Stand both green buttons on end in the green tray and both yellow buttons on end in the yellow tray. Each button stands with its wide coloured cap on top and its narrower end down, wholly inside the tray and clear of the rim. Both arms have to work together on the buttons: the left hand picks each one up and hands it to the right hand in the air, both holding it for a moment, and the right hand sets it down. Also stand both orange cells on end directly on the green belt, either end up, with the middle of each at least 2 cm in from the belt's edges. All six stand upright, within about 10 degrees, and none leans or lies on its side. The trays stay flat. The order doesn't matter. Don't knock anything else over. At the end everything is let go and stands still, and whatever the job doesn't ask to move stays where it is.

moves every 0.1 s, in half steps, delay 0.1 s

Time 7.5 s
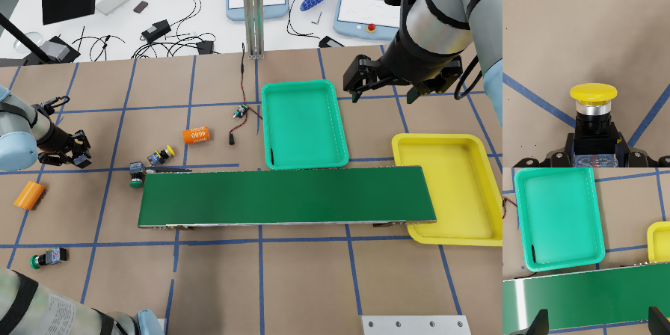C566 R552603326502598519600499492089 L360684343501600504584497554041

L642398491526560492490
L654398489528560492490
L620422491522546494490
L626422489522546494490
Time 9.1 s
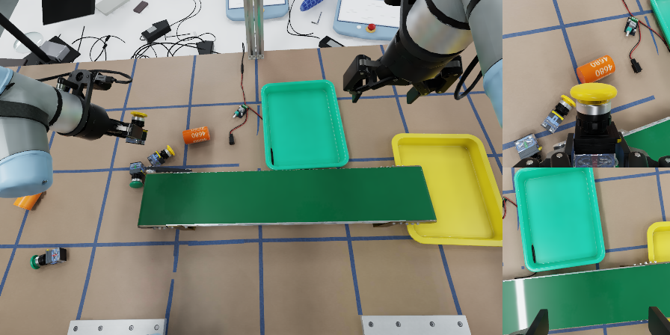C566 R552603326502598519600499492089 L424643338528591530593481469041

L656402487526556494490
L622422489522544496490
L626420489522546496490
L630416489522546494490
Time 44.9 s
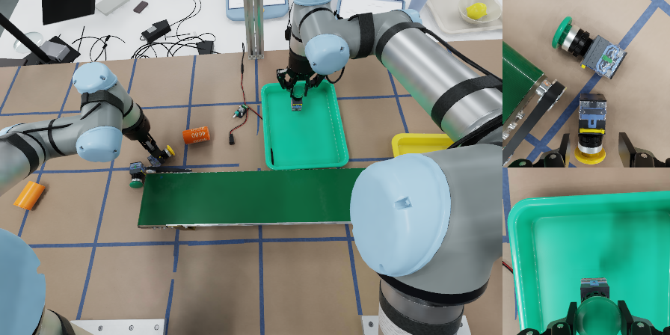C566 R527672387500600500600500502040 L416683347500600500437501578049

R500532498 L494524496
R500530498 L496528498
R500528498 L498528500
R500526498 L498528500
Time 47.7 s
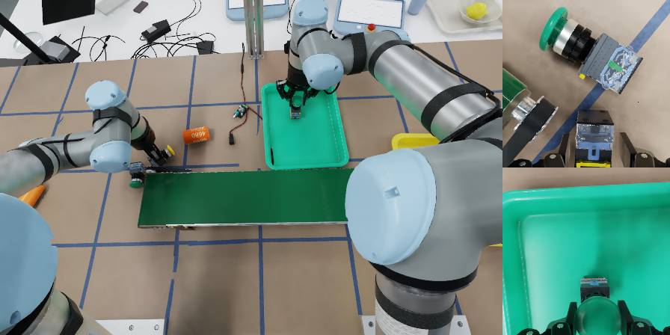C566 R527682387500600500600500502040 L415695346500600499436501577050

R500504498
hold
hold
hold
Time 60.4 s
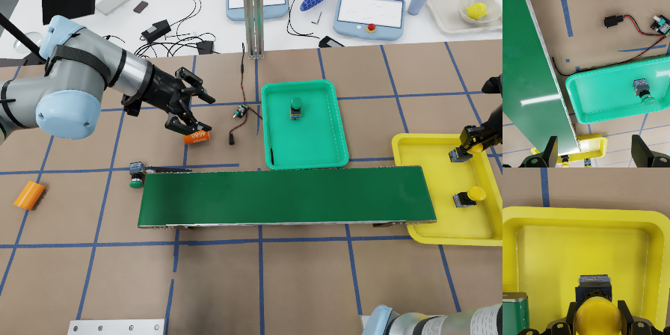C566 R635667333500600500600500501040 L469637344563578503513486598071

L376604497540556540500
L366606493540562544500
L358608491538568546500
L350606487534572546500
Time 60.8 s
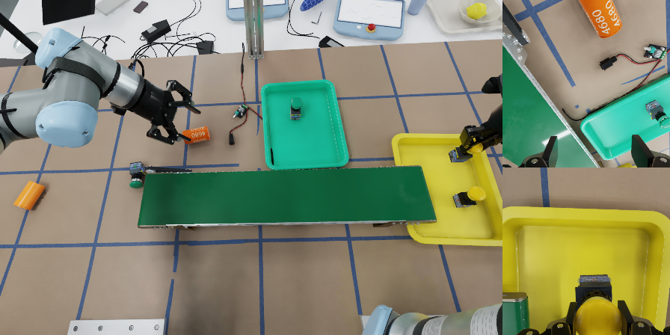C566 R635667334500600500600500501040 L455648344550587504538474589071

L346602483530576548500
L346598477526576548500
L346592473522578546500
L350584469518576544500
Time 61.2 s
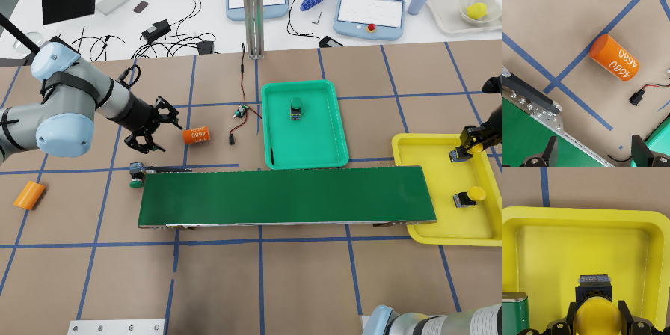C566 R635667334500600500600500501040 L437660342533594505567473569071

L354576467512576542500
L362568467508572540500
L372560465504568538500
L384552467500562534500
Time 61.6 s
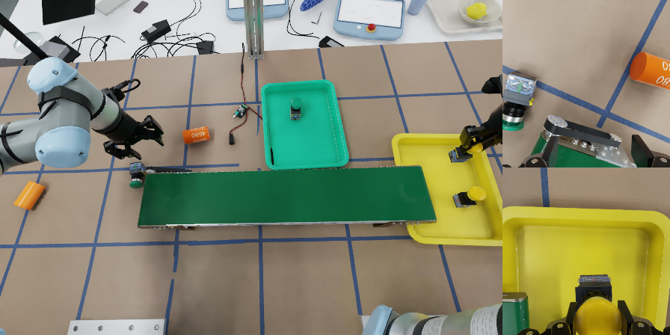C566 R635668333500600500600500501040 L419669339517598503589483542071

L398544469498554530500
L412538471498546524500
L430530475496538520500
L450522480496528514500
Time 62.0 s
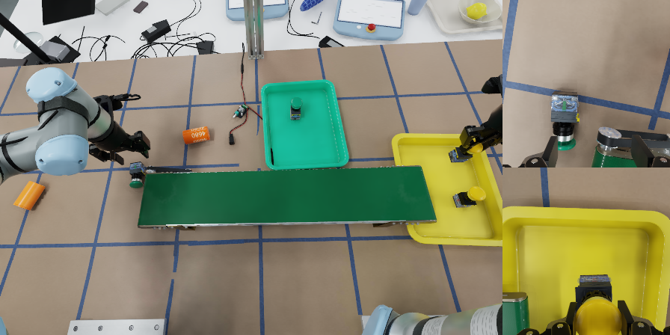C566 R635668333500600500600500501040 L407674335505600501598495520071

L468516486498518508500
L482510492498510504500
L490508494
L496506496
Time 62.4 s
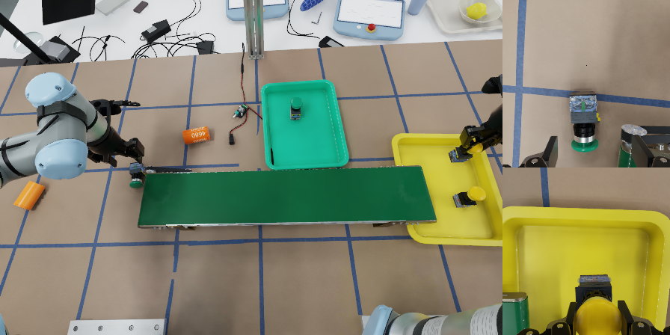C566 R635668333500600500600500501040 L402676334500600501599500511071

L498506496
L500504496
L500504498
hold
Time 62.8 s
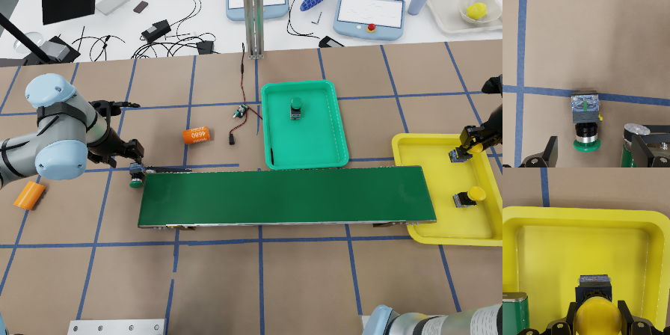C566 R635668333500600500600500501040 L401676333500600500600500510071

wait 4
L498504506
L496508512
L494512518500498500500
L492514524
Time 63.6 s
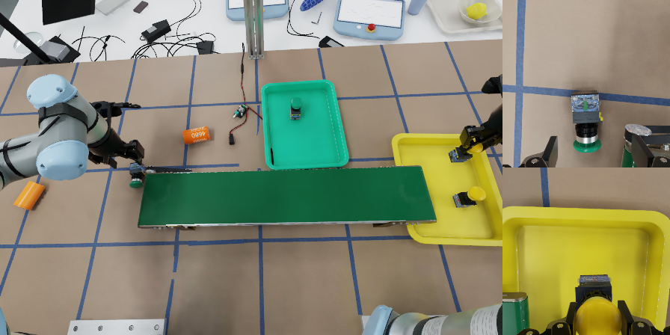C566 R635668333500600500600500501040 L401677333500600500599500510071

L492516526
L490518526500496500500
L490520526
L492516524
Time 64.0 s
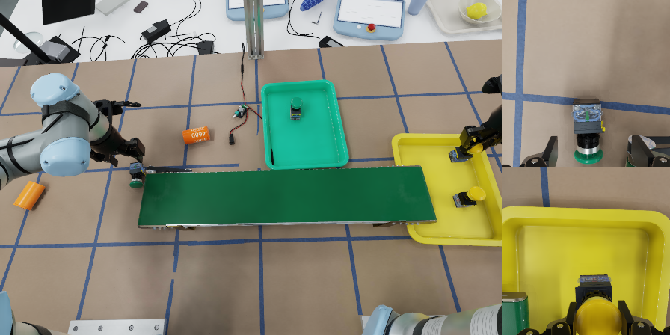C566 R635668333500600500600500501040 L401679336500600500599500511071

R500508500 L494520518
R500516500 L496522512
R500524500 L498526508
R498530500 L498528504
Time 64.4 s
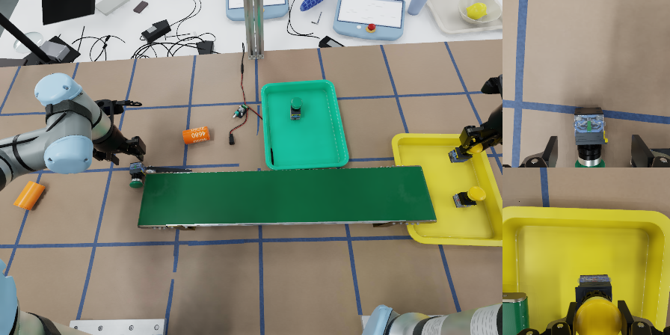C566 R635668333500600500600500501040 L400682338500600499599500512071

R498532500 L498530502
R498534500 L500532500
R498532500 L500530500
R498532500 L500528500
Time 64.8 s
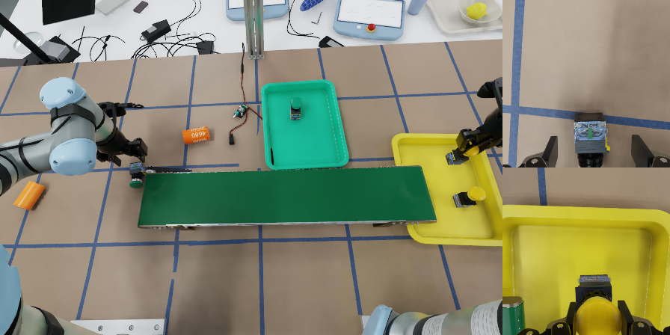C566 R635672333500600500600500501040 L399686339500600500599500512071

R500530500 L500526500
R500528500 L500524500
R500526500 L500524500
R500524500 L500522500
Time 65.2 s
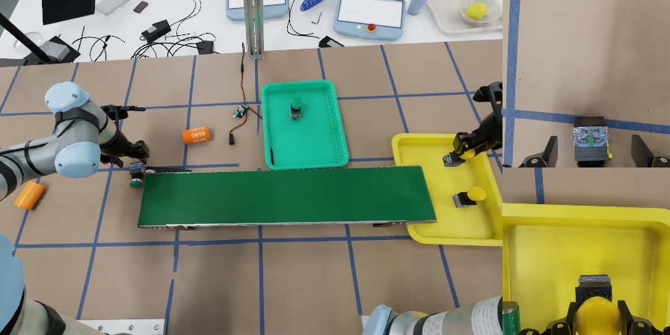C566 R635675333500600500600500501040 L399689339500600500599500512071

R500522500 L500520500
R498520500 L500518500
R498518500 L500516500
R498516500 L500514498
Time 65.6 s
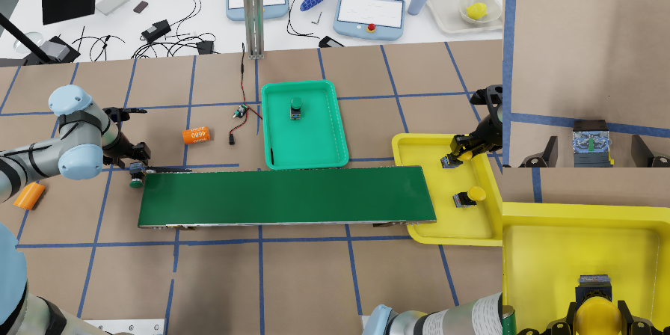C566 R635678333500600500600500501040 L399691339500600500599500512071

R498516500 L500512498
R498514500 L500512498
R500512500 L500510500
R500512500 L500510500
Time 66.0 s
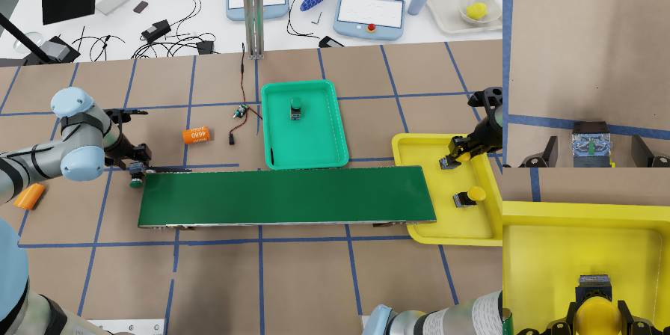C566 R635680333500600500600500501040 L399693339500600500599500512071

R500510500 L500508500
R500510500 L500508500
R498510500 L500508500
R498510500 L500508500
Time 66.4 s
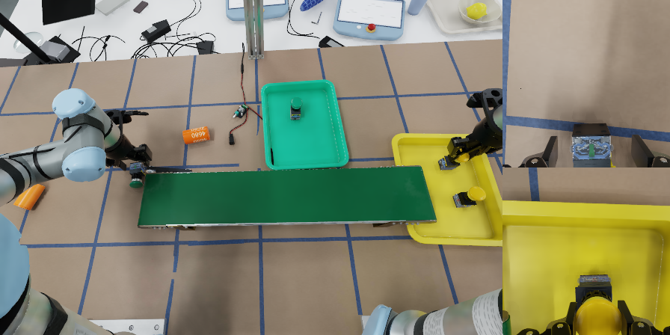C566 R635681333500600500600500501040 L399694339500600500599500512071

R498510500 L500508500
R500510500 L500508500
R500510500 L500508500
R500510500 L500508498
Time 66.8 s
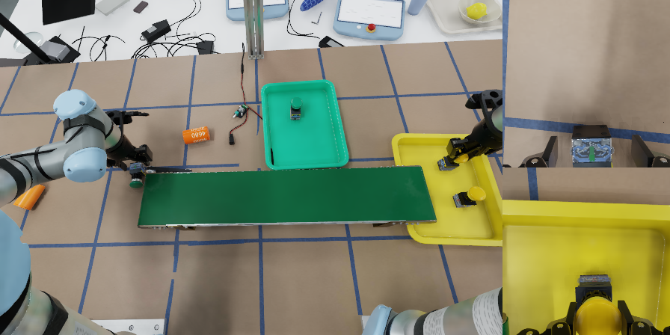C566 R635682333500600500600500501040 L399695339500600500599500512071

R498508500 L500508498
R498506500 L500508498
R498504500 L500506500
hold
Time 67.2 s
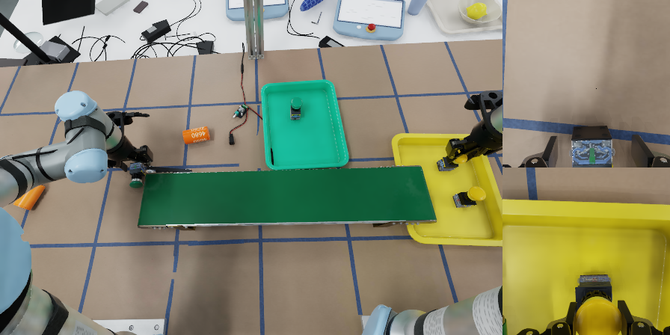C566 R635683333500600500600500501040 L399696339500600500599500512071

hold
hold
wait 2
R500500500500500500531 L500498500500500500460
R500500500500500500531 L500498500500500500460
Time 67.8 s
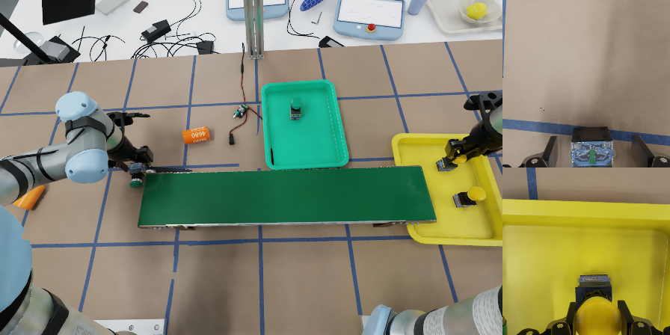C566 R635683333500600500600500501040 L399696339500600500599500512071

R500500500500500500531 L500498500500500500460
R500500500500500500531
R500500500500500500522 L500498500500500500460
R502500500500500500508 L500498500500500500460
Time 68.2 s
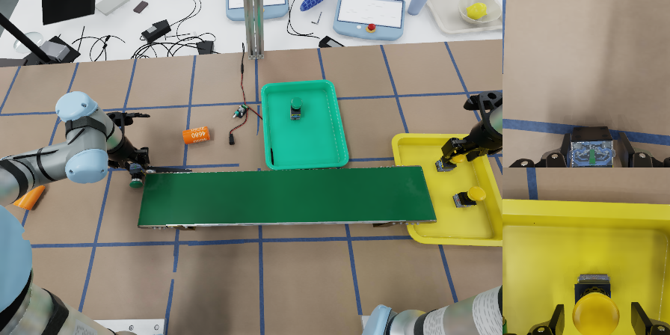C566 R635683333500600500600500501067 L399696339500600499599500512044

R500466500 L500464500500500500460
R500430500 L500430500500500500460
R496404500 L504406502502500500460
R490388502 L508394502
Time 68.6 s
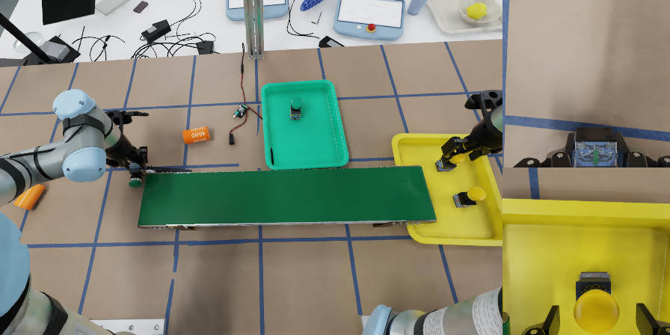C566 R635680333500600499600500501071 L400693339500600499599500512040

R472386500502500504500 L522392500500494498490
R456386500500500506500 L534394498496488496490
R430386501500500514500 L552394498492476490490
R410386501500500518500 L566394495488466486490
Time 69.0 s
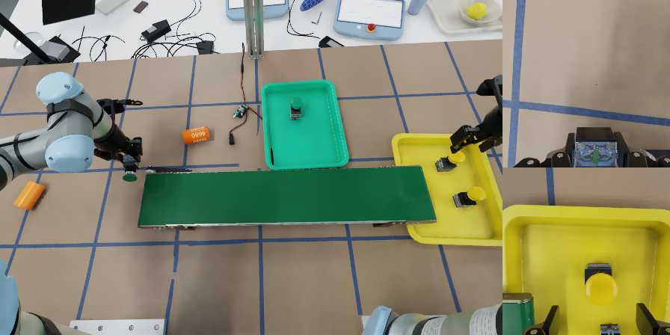C566 R632667333498600500600502501071 L401680339501600499599499514040

R384386501500500522500 L586394493484458482490
R364386499500500526500 L600394493484454480490
R390412499500500520500 L582420493486464484490
R380412499500500522500 L590420493486462484490
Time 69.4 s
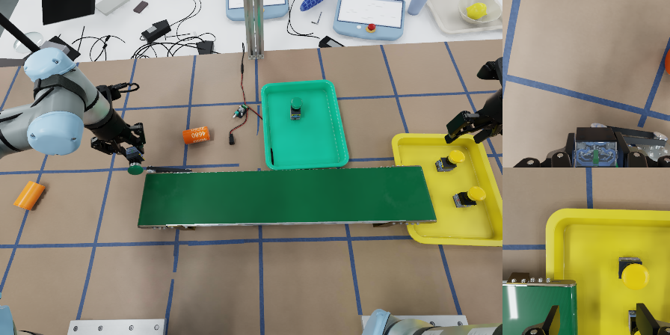C566 R619655333490599499599510501071 L411668338508599494595494530040

R372410499500500522500 L596418493486460484490
R354402499500500524500 L608410493484456482490
R384420501502500520500 L588428495488466486490
R376416499502500520500 L594424493486464484490
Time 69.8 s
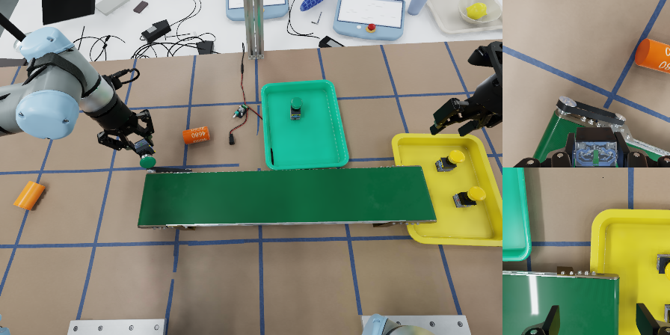C566 R604644333480598499598520501071 L422658337516598490588490546040

R370412499502500522500 L600420493486462484490
R354402499500500524500 L610410493484458482490
R342394499500500526500 L620402493484454480490
R376416499500500520500 L594424495488464484490
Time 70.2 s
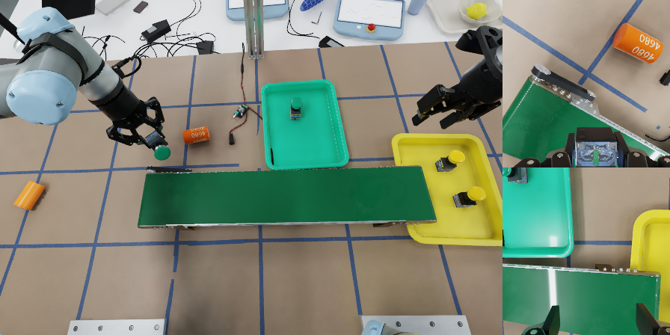C566 R588634333471596499596529501071 L433649336525596487579488560040

R372414499500500520500 L596422493486462484490
R368410499500500522500 L600418493486460484490
R354402499500500524500 L610410493484456482490
R382420499500500520500 L588428495488466486490
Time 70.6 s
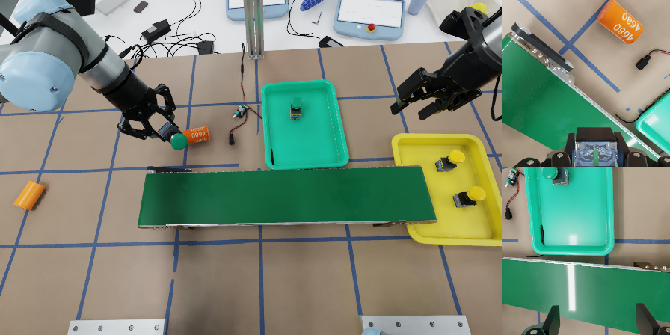C566 R574626333464593499593536501071 L444640336532594486569487571040

R376416497500500520500 L594424495486464484490
R370412497500500522500 L598420493486462482490
R354402497500500524500 L610410493484458480490
R342394497500500526500 L620402493484454480490
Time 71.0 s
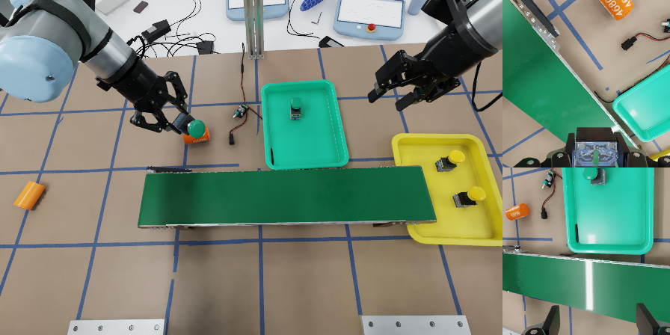C566 R557614333455589499589545501071 L457629335542590487553487584040

R376416497500500520500 L594422495486464484490
R372414497500500522500 L596420495486462484490
R368412499500500522500 L600418493486460484490
R354404499500500524500 L610410493484456482490
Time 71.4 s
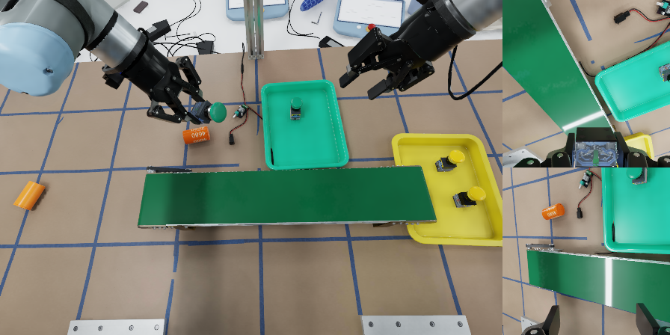C566 R540603333446584499584554501071 L469619334550586489537490592040

R342396499500500526500 L620402493484454480490
R376418499500500520500 L594422495488464484490
R386424497500500522500 L586428495486464482490
R396430497500500522500 L580434495486462482490
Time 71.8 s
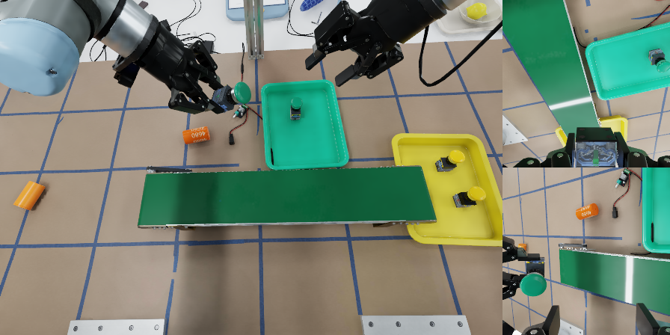C566 R523592333438579499579562501071 L482609333558581494520494598040

R408438499500500522500 L570442495486464484490
R418444499500500520500 L562448497488466484490
R442460501500500514500 L544466496490476490490
R462474500500500510500 L530478498494484492490
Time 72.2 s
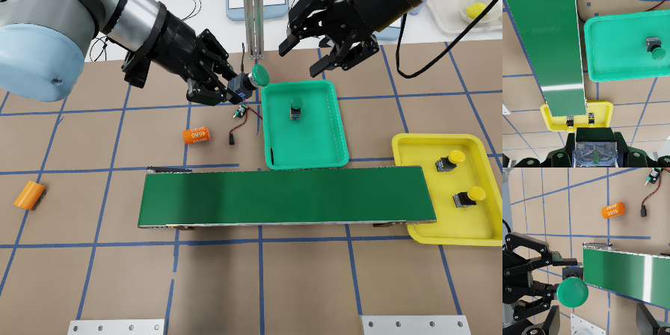C566 R513586333432574499574568501071 L490602333563577498506498600040

R480484500 L518488498496492496490
R490492500 L510496498
R496494500 L506498498
R498496500
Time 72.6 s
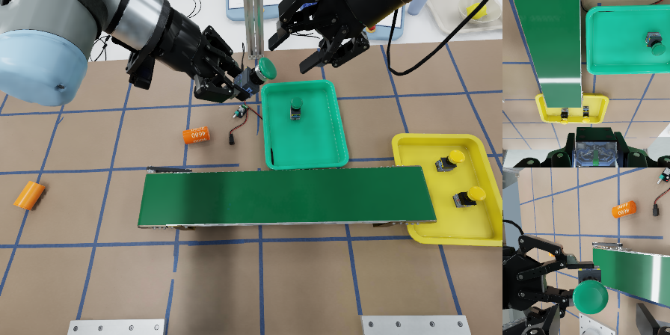C566 R508583333429571499571571501071 L493600333566575500500500600040

hold
hold
L518484500
L538468502
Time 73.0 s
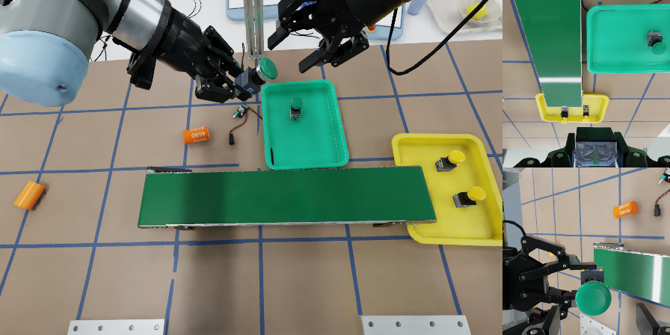C566 R508583333429570499570571501071 L494599333566575500499501600040

L548456504
L554454504
L544462504
L534470504
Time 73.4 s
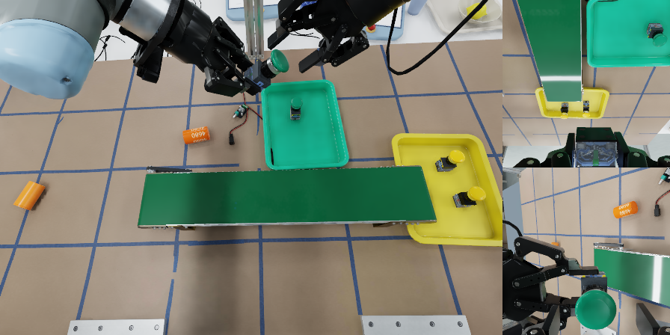C566 R508583333429570499570571501071 L499595333566575500499500600040

L520482504
L512490504
L506496502
hold
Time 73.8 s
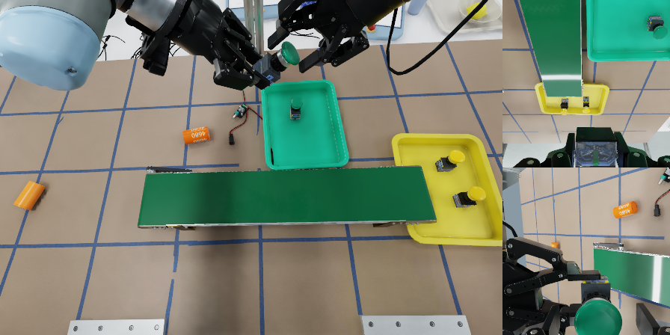C566 R508583333429571499571571501071 L502592333566575500499500600040

hold
R500500500500500500460
R500500500500500500460
R500500500500500500460
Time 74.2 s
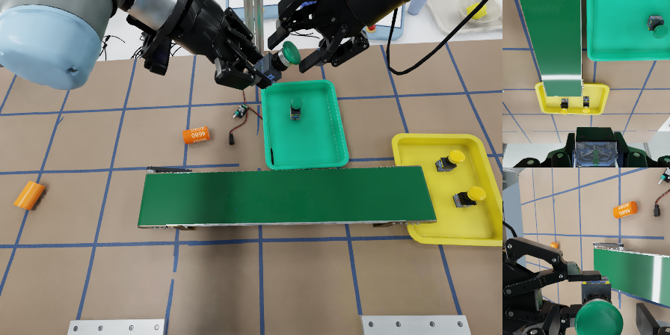C566 R508583333429571499571571501071 L502592333566575500499500600040

hold
R500500500500500500460
R500498500500500500460
R500498500500500500460
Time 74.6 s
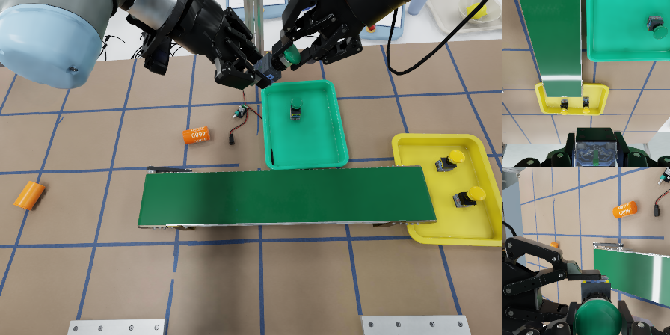C566 R508583333429571499571571501040 L502592333566575500499501600040

R500498500500500500460
hold
hold
L498500500500498500540
L498500500500498500540
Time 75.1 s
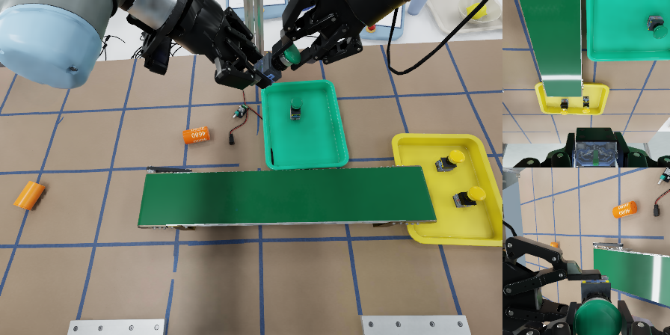C566 R508583333429571499571571501040 L502592333566575500499501600040

L498500500500498500540
L498500500500500500540
L486486500500500500540
L472470500500500500525
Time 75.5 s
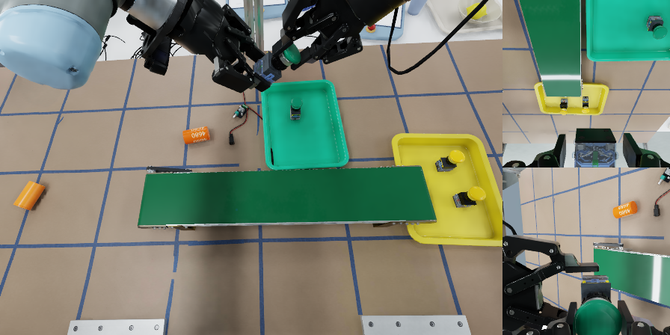C566 R508582333429571499571571501040 L502592333566575500499501600064

L460454500502500500510
L452442498
L462452498
L474466498
